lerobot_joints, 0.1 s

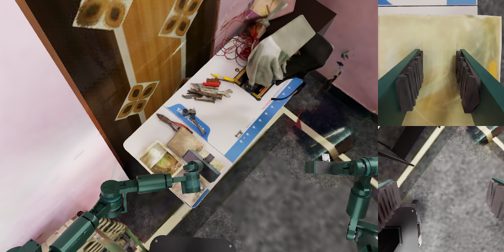R joints -76 61 114 -121 30 127 9, 443 -453 232, 26 0 -97, -1 -100 0, 80. L joints 29 101 -6 -48 -45 59 -42, 474 -34 93, 32 -27 -91, -63 -78 1, 30. Camera 71 48 1430, 40 1 -92, 6 -100 2
{"right_j1.pos": -75.7, "right_j2.pos": 61.2, "right_j3.pos": 114.5, "right_j4.pos": -120.6, "right_j5.pos": 30.3, "right_j6.pos": 127.3, "right_j7.pos": 8.6, "right_grip.pos": 100, "left_j1.pos": 28.8, "left_j2.pos": 101.0, "left_j3.pos": -6.3, "left_j4.pos": -47.6, "left_j5.pos": -45.1, "left_j6.pos": 59.3, "left_j7.pos": -42.0, "left_grip.pos": 37}

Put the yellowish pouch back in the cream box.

{"right_j1.pos": -75.7, "right_j2.pos": 61.2, "right_j3.pos": 114.5, "right_j4.pos": -120.6, "right_j5.pos": 30.3, "right_j6.pos": 127.3, "right_j7.pos": 8.6, "right_grip.pos": 100, "left_j1.pos": 26.2, "left_j2.pos": 99.4, "left_j3.pos": -4.7, "left_j4.pos": -51.8, "left_j5.pos": -47.2, "left_j6.pos": 61.4, "left_j7.pos": -44.2, "left_grip.pos": 0}
